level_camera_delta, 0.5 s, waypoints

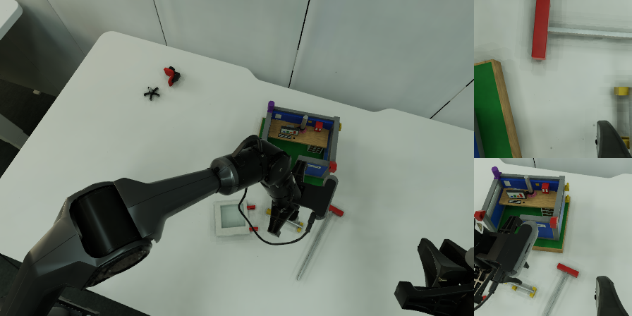R 253 399 46, 0 64 77, 100 5 -5, 23. L 128 662 163, 37 92 -14, -43 3 -90, 28. Camera 733, 0 92 40, 100 0 0

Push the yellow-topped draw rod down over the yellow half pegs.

R500500500500500500499 L491524485500502507501
